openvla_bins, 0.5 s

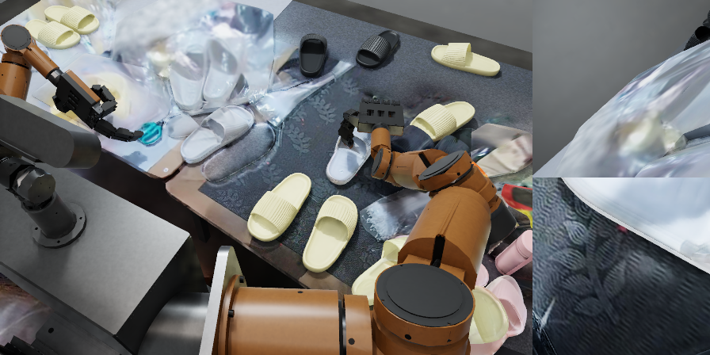R 296 -127 1313, -19 64 74, -74 40 -54, 103, tips -95 -61 159, -143 -170 150, -118 -190 146, -37 -90 43, -19 -109 35. L -483 -250 1318, 45 -46 77, 88 38 -29, 151, tips -94 46 167, -183 208 115, -159 231 111, -37 91 42, -19 109 34. Camera 1039, 0 -59 -81

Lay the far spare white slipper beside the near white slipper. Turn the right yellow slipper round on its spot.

126 127 121 128 130 129 187 128 130 129 123 123 125 123 123 125 128 128 128 128 128 128 132 125 126 125 129 123 255 128 128 128 128 128 128 128 128 128 128 128 128 128 128 128
